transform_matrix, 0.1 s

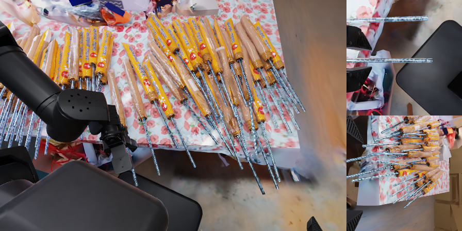R 261 -452 239, 74 31 -59, 38 -93 -1, 108. L 209 149 70, 1 0 -100, -68 73 0, 30. Camera 147 -73 753, 36 16 -92, 41 -91 0
right matrix: 0.552 0.376 0.745 0.261 0.212 -0.927 0.310 -0.452 0.807 -0.013 -0.591 0.239; gripper: 0.108
left matrix: -0.732 -0.681 0.006 0.209 -0.681 0.732 0.001 0.149 -0.005 -0.003 -1.000 0.070; gripper: 0.030

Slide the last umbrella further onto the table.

left matrix: -0.738 -0.675 -0.001 0.202 -0.675 0.738 -0.001 0.149 0.001 0.000 -1.000 0.070; gripper: 0.031
